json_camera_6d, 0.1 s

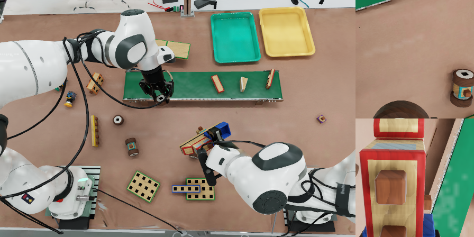R 127 71 773, -22 -31 93, -34 -87 -37, 53. L -66 -76 863, 18 65 74, 93 13 -34, 52. Camera 1024, -4 -31 -95
{"right": {"position": [0.127, 0.071, 0.773], "rotation": [-0.916, 0.392, -0.083, -0.337, -0.867, -0.367], "gripper": 0.053}, "left": {"position": [-0.066, -0.076, 0.863], "rotation": [0.317, -0.752, 0.578, 0.931, 0.130, -0.343], "gripper": 0.052}}

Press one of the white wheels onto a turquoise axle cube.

{"right": {"position": [0.085, 0.064, 0.761], "rotation": [-0.876, 0.468, -0.116, -0.371, -0.808, -0.457], "gripper": 0.012}, "left": {"position": [-0.027, -0.033, 0.800], "rotation": [0.220, -0.655, 0.722, 0.934, -0.072, -0.350], "gripper": 0.012}}
